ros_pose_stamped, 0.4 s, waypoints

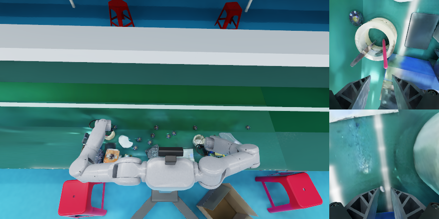R 245 -325 12, 1 0 -100, 99 -14 1, 14. L 352 520 168, 16 34 -93, -97 -10 -20, 30. Camera -119 41 1436, 48 -2 -88, 0 -100 2
right_pose: {position: {x: 0.2453, y: -0.3246, z: 0.0122}, orientation: {x: 0.756, y: 0.654, z: 0.003, w: 0.003}}
right_gripper: {position: 0.0140}
left_pose: {position: {x: 0.3524, y: 0.5196, z: 0.1676}, orientation: {x: -0.739, y: 0.646, z: 0.051, w: 0.183}}
left_gripper: {position: 0.0297}

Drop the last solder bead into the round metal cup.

right_pose: {position: {x: 0.2415, y: -0.3229, z: 0.0092}, orientation: {x: 0.756, y: 0.654, z: 0.002, w: 0.001}}
right_gripper: {position: 0.0000}
left_pose: {position: {x: 0.3524, y: 0.5197, z: 0.1677}, orientation: {x: -0.740, y: 0.646, z: 0.051, w: 0.183}}
left_gripper: {position: 0.0301}
